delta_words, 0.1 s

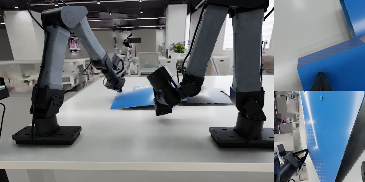R 85 209 627, -12 30 95, 15 95 -28, 98. L -106 242 861, 24 75 62, 93 0 -36, 0. Camera 284, -1 28 96, 100 2 0

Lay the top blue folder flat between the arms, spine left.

R tipaway 0 L left 5 down 17 near 10 tipnear 3 ccw 1 tipleft 1
